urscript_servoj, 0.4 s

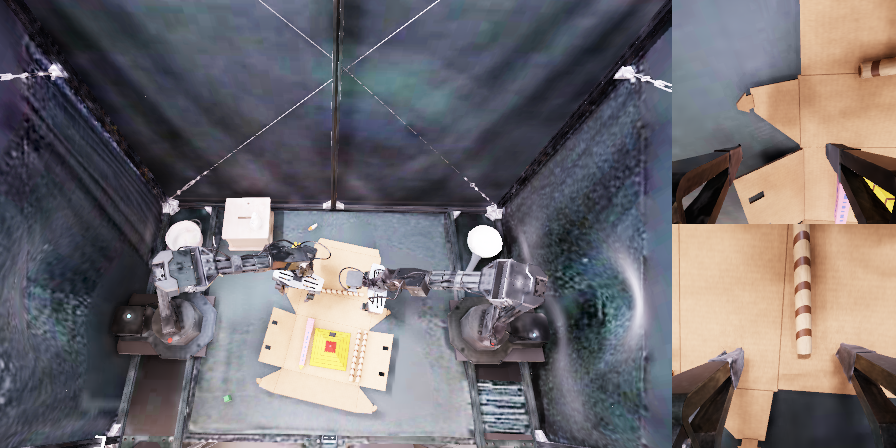R joints -19 4 39 18 22 -27, 99 -101 33, 2 42 -91, 99 -10 -2, 68. L joints 20 17 14 -9 70 -51, 91 120 58, -20 13 -97, -27 -96 -8, 68. Camera -224 7 1250, 43 -1 -90, 1 -100 2
servoj([-0.3387, 0.0716, 0.6863, 0.3069, 0.3897, -0.4787]) # right
rq_move(3) # right
servoj([0.3575, 0.3048, 0.2362, -0.1551, 1.2192, -0.8988]) # left
rq_move(2) # left

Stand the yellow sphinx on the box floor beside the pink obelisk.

servoj([-0.3568, 0.0984, 0.6748, 0.3178, 0.3711, -0.5376]) # right
rq_move(1) # right
servoj([0.3643, 0.2085, 0.3288, 0.1614, 1.0141, -1.0154]) # left
rq_move(0) # left
